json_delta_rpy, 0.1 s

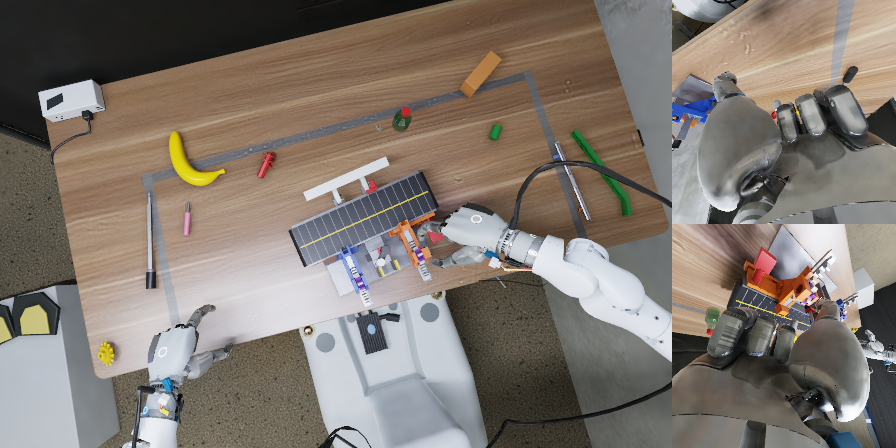R 396 -112 180, -14 37 -92, -98 -21 6, 45, tips -66 -138 231, -64 -192 231, -28 -145 132, -7 -147 129, 13 -153 122. L 354 378 122, 0 -32 -95, 97 22 -7, 77, tips -77 125 219, -80 217 219, -33 152 123, -12 154 120, 8 159 113. Camera 404 98 1133, 10 -3 -99, -28 -96 0

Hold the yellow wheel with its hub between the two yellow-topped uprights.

{"right": {"grip": 0.50}, "left": {"position": {"x": 1.4, "y": 8.0, "z": -0.1}, "rotation": {"roll": 1.2, "pitch": -0.1, "yaw": -0.1}, "grip": 0.83}}
